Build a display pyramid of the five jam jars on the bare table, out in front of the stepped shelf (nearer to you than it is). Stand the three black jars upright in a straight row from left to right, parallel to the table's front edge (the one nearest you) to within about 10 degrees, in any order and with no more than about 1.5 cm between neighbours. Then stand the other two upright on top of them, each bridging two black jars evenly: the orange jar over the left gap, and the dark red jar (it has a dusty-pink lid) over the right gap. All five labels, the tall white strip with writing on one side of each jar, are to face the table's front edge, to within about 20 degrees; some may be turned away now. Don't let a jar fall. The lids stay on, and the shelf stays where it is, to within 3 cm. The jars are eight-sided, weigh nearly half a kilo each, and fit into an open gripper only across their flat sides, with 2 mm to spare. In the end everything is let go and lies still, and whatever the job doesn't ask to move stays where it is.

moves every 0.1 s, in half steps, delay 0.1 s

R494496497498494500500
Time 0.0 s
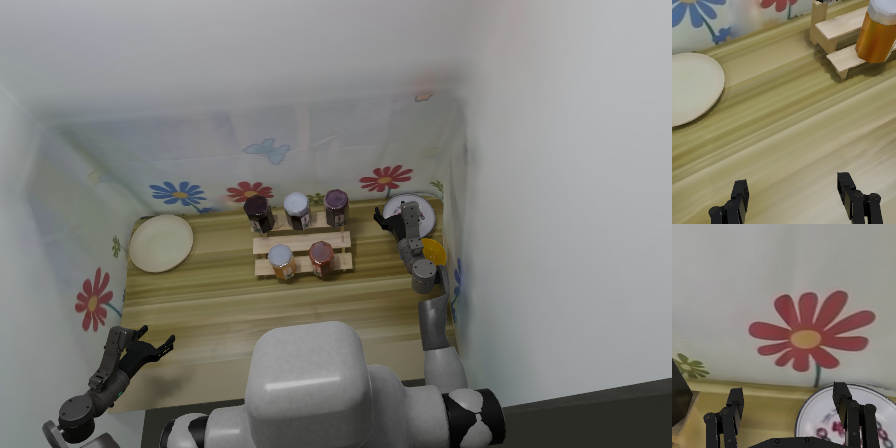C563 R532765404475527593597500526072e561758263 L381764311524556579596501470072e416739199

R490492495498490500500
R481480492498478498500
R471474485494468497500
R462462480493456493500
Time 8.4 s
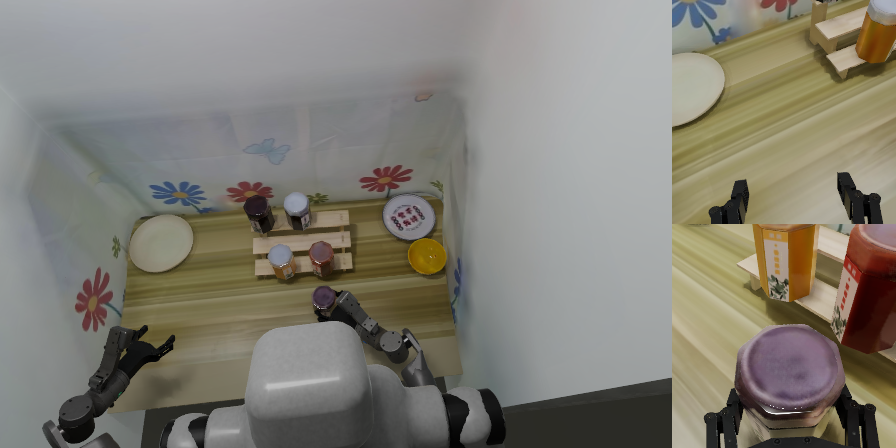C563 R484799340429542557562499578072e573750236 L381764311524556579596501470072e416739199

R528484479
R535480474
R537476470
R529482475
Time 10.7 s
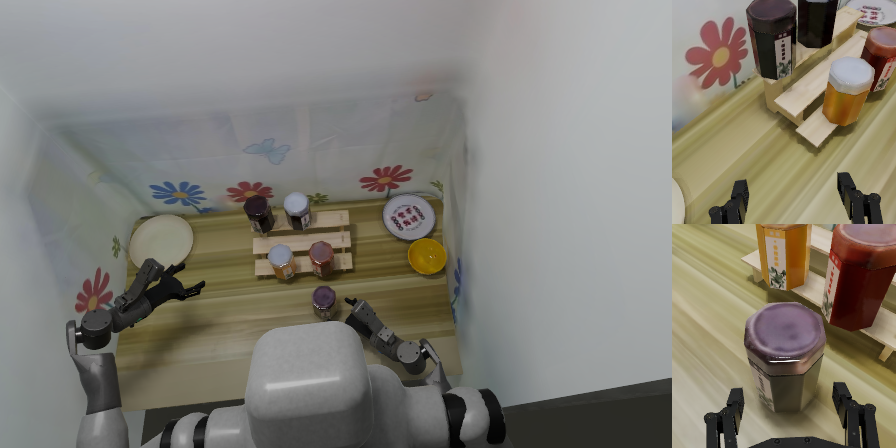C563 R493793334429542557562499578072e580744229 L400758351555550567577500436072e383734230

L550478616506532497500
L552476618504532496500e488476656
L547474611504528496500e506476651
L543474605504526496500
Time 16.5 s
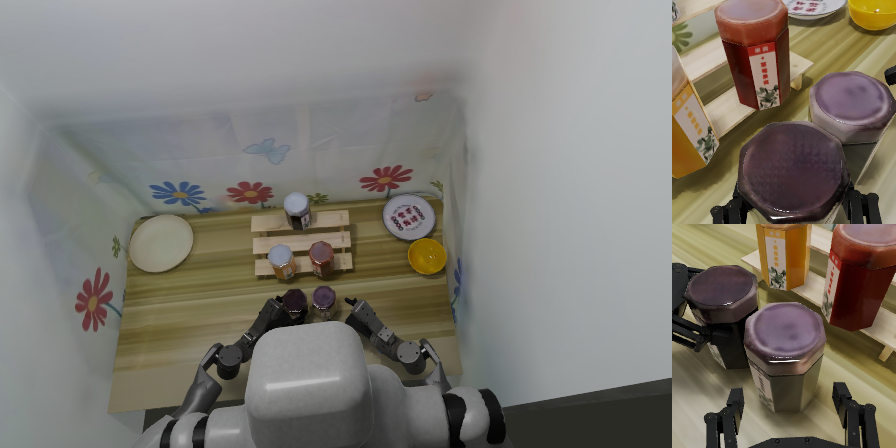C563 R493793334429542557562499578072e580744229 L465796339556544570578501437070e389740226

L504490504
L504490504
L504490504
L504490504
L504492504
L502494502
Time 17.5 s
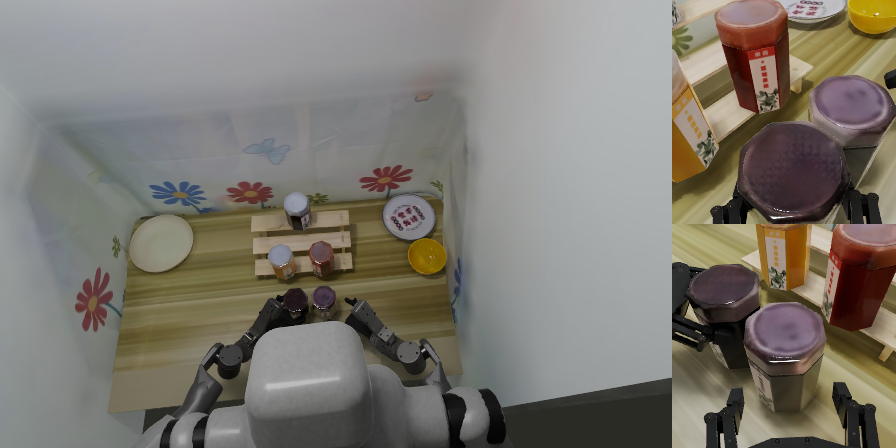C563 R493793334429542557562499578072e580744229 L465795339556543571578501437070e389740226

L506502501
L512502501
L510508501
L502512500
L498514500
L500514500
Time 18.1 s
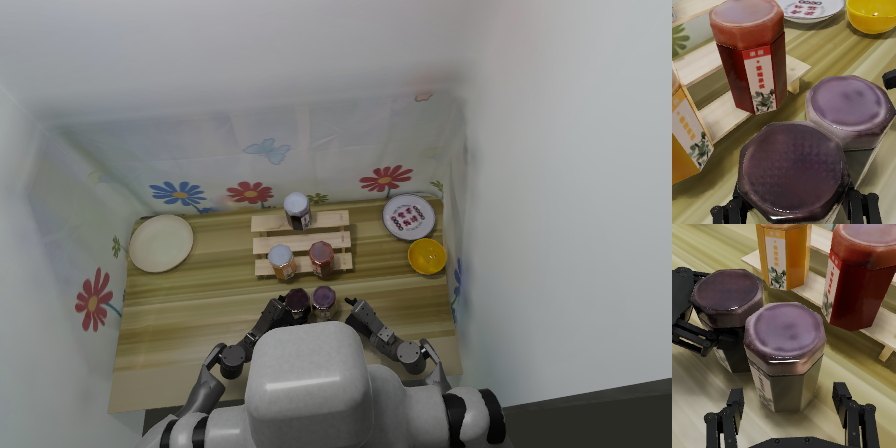C563 R493793334429542557562499578072e580744229 L466796340556543571578501437070e390741226

L500510500498498500514
L500504500
hold
L498508498
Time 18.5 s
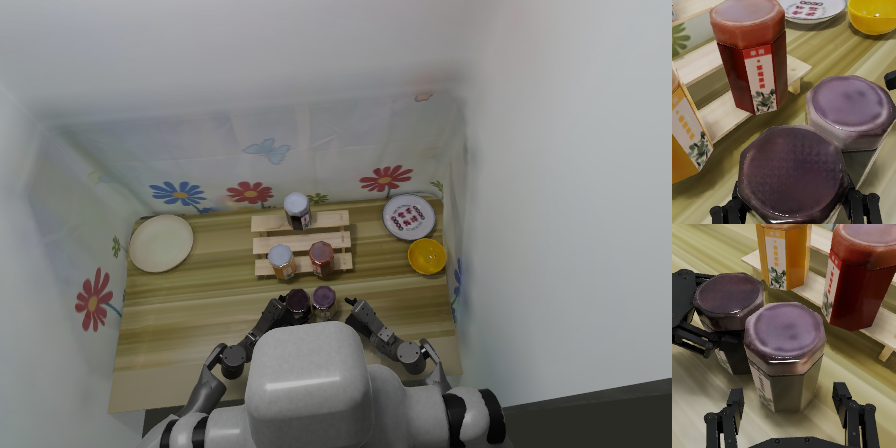C563 R493793334429542557562499578072e580744229 L467796340556542571578500438071e391741226

L498510498
L498510498
L493504493
L487498489
L480492478
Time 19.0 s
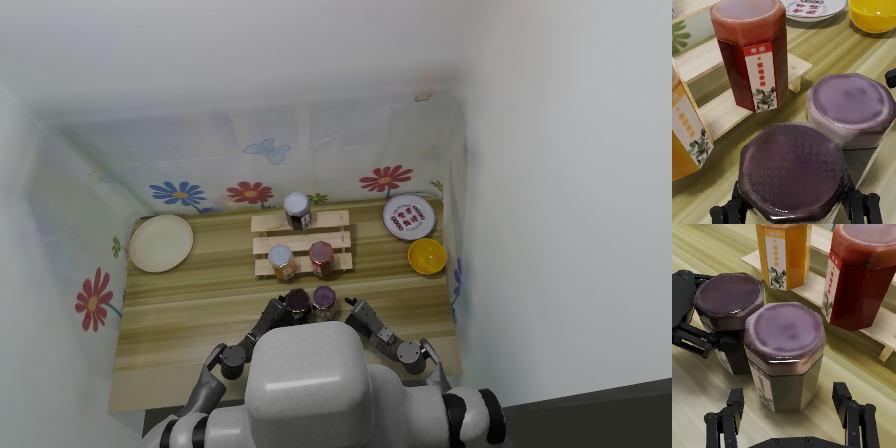C563 R493793334429542557562499578072e580744229 L466797339556543571578500438071e390741226

L477486471
L472484465
L470480461
L477486467
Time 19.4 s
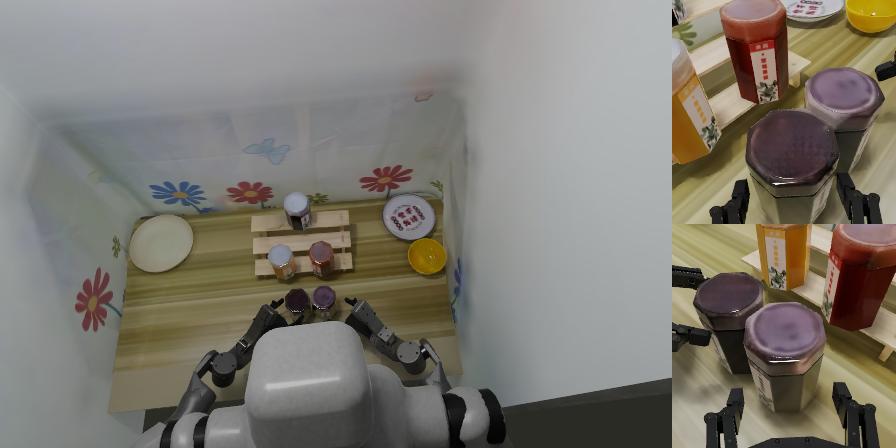C563 R493793334429542557562499578072e580744229 L460792333556543571579500438071e386734222

L484492476
L491498487
L496502496
hold
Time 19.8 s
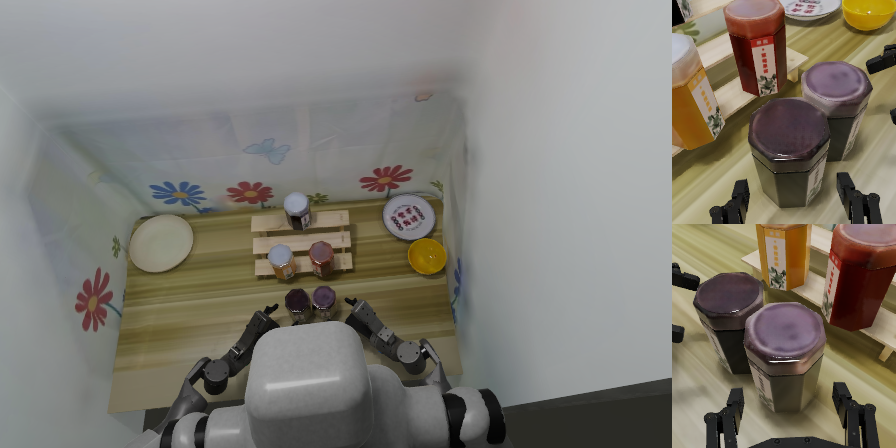C563 R493793334429542557562499578072e580744229 L459791330556543571578500438071e383729220

hold
L500492498
L500482498500496500500
L500456504500490500500
L501438506500486500500
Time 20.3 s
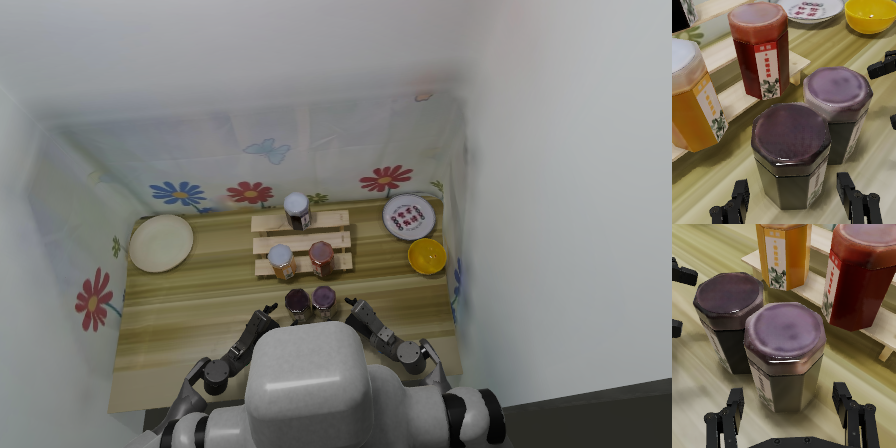C563 R493793334429542557562499578072e580744229 L458787331553543573581500441071e383729219

L504418535502480500500
L508410559500474500500
L512406594502470498500e569594533
L516410612504470498500e592618566
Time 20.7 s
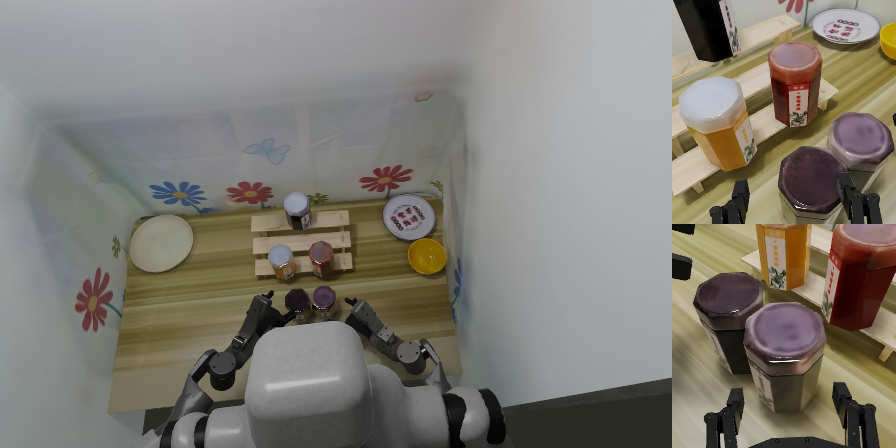C563 R493793334429542557562499578072e580744229 L458773342538545580590501457071e390737223

L519418625506470497500
L521422627506472497500
L519436623502472498500
L520438619502474498500
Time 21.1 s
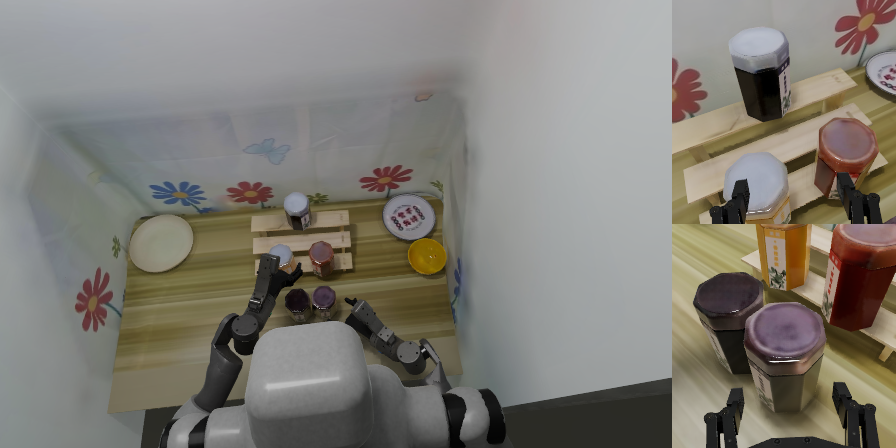C563 R493793334429542557562499578072e580744229 L460760363522544587597501475071e407754238

L518450596502480498500
L512460578502484498500
L507476549500490500500
L507484531500494500500
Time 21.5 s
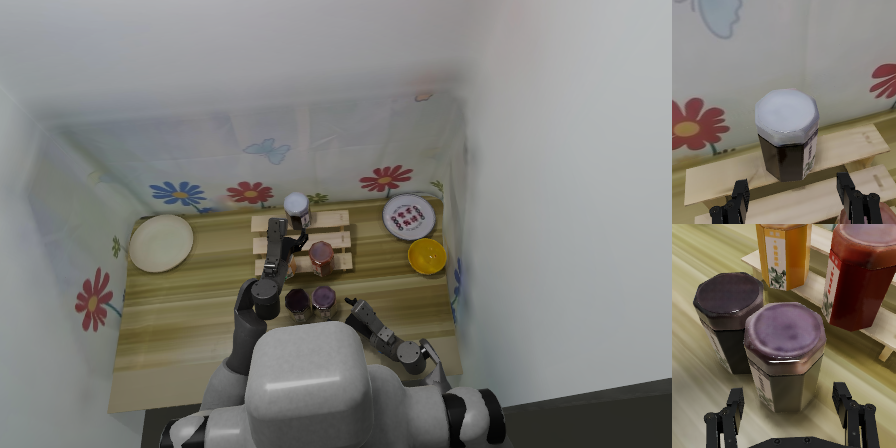C563 R493793334429542557562499578072e580744229 L462751381510543590599500489071e424760258

L505496515
L504500504e493498507
Le490498503
hold
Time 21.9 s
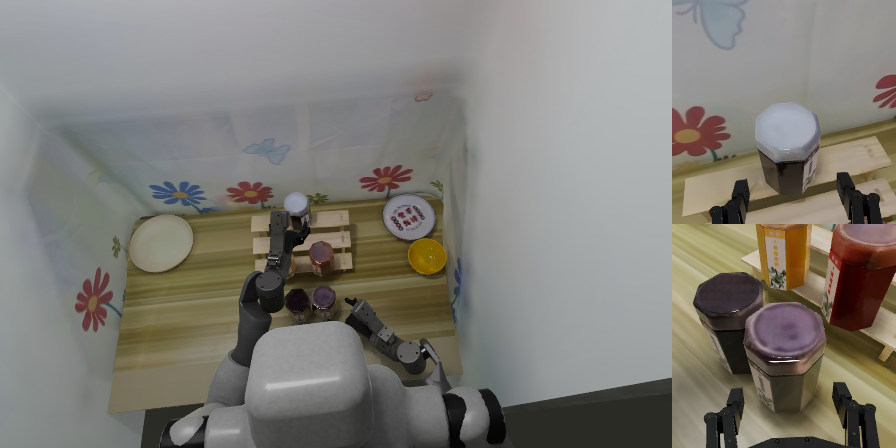C563 R493793334429542557562499578072e580744229 L463750383508543590600500491071e426760262

hold
hold
hold
hold
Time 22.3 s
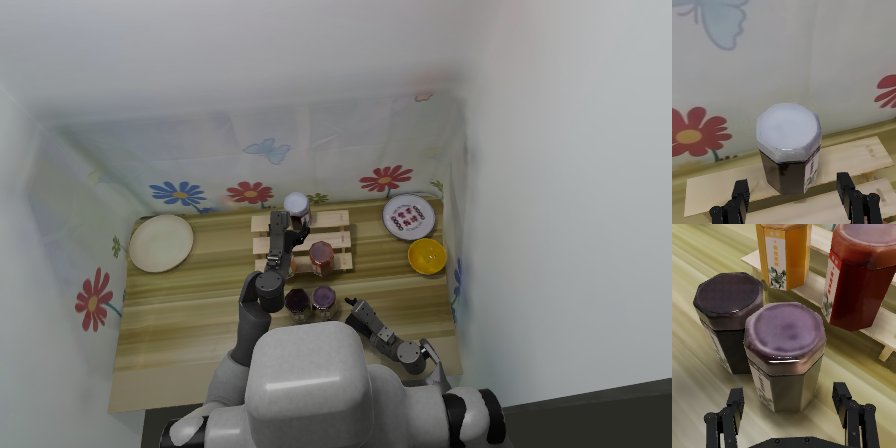C563 R493793334429542557562499578072e580744229 L463750383508543590600500491071e426760262

L503520510
L504538523500498500500
L504556535
L508562543500496500500
L506550543
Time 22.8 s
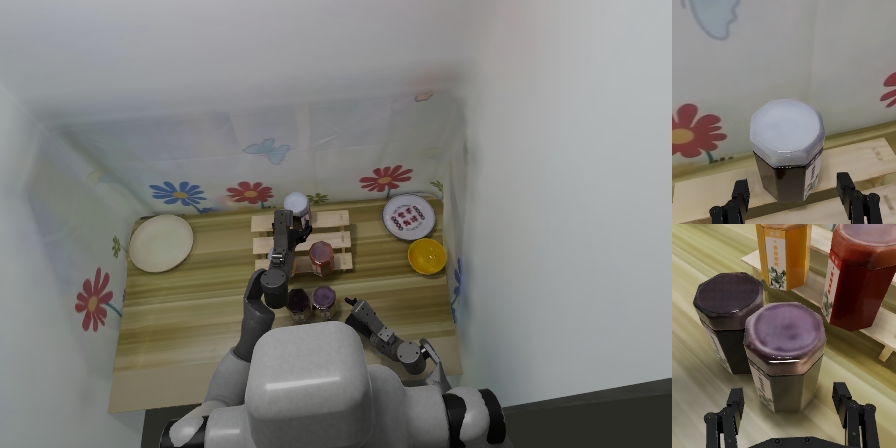C563 R493793334429542557562499578072e580744229 L463758389507542590600500493071e425759263

L506536537e495492530
L504516535e493490531
L498508534
L501504532
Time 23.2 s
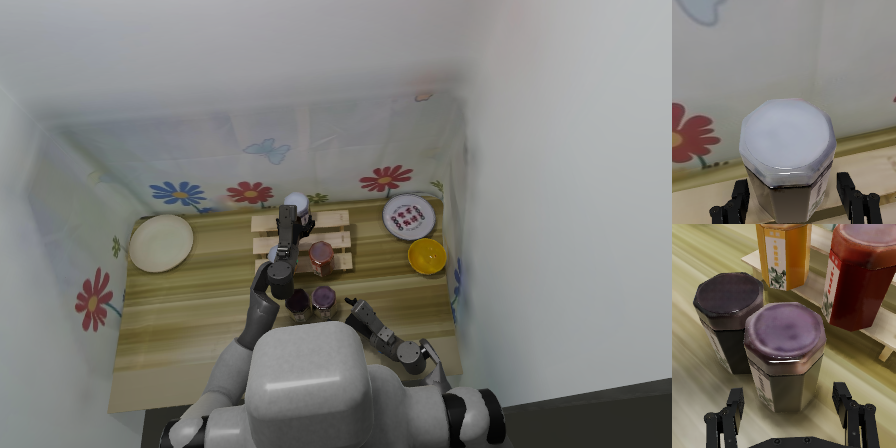C563 R493793334429542557562499578072e580744229 L464764397506543590600500494071e425758269

L505504533
L503504524
L502502518
L501500510500500500460
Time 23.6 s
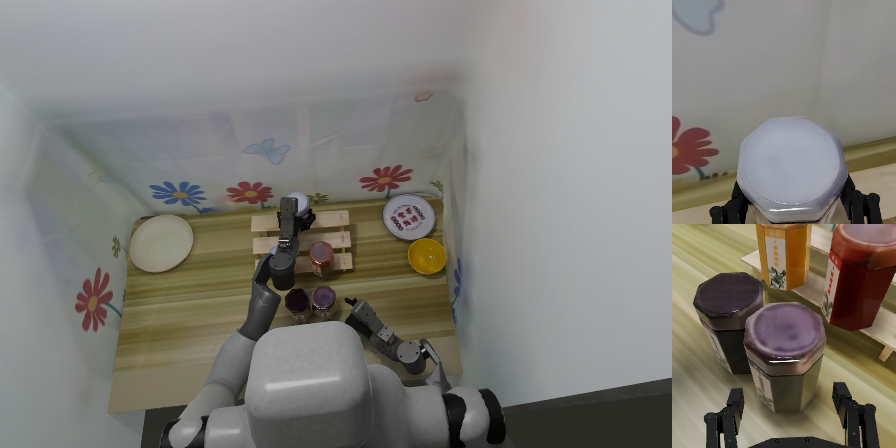C563 R493793334429542557562499578072e580744229 L465765402506543590600500494071e426757273

L502498504500500500460
L502498500500500500460
L502498500500500500460
L502498500500500500460e493498505
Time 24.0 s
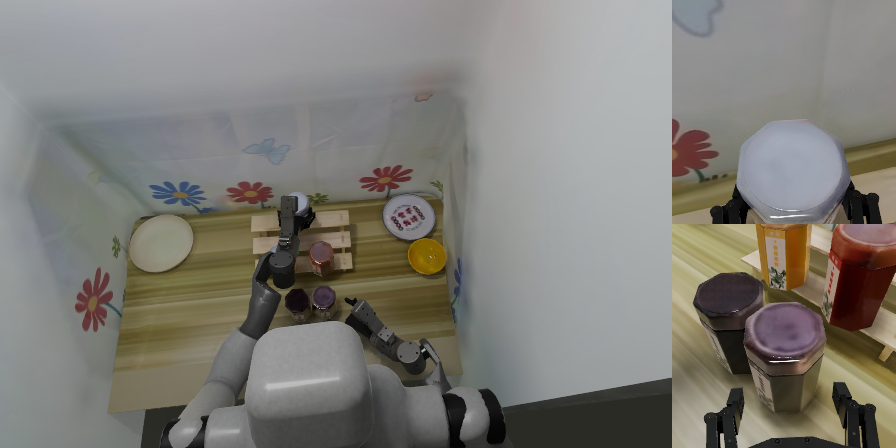C563 R493793334429542557562499578072e580744229 L465765403506543590600500494070e426756273

Le491498505
hold
hold
hold
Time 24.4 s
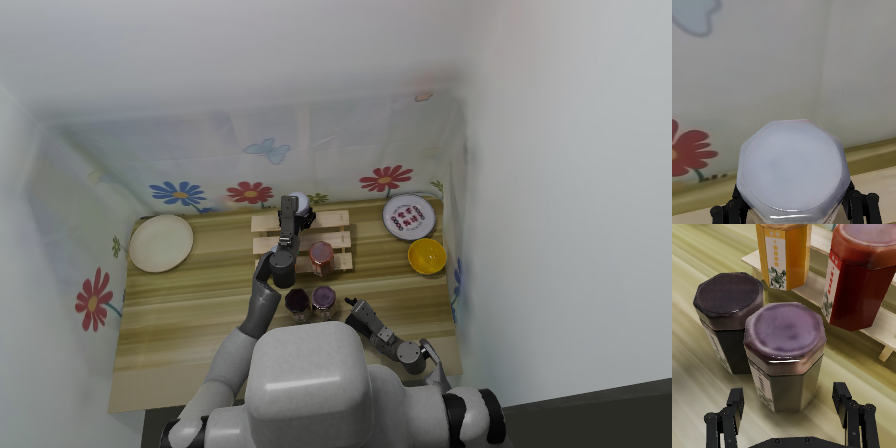C563 R493793334429542557562499578072e580744229 L465765403506543590600500494070e425756274

L500490502
L500480502500502500490
L502452504500504500490
L499424508502506500490
L501390512506506499490
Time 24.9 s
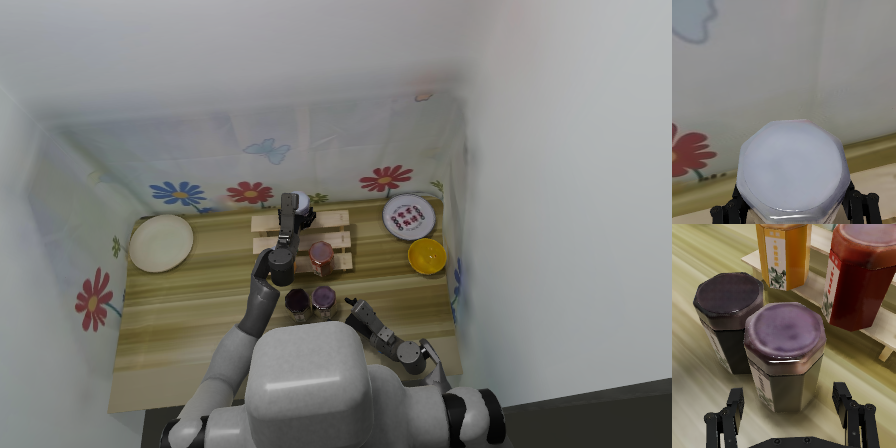C563 R493793334429542557562499578072e580744229 L465761402508545589600501491070e425755276

L501374512504508498490
L503360514504510498490
L500354516506508499490e495458568
L501354514506508499490e496450572
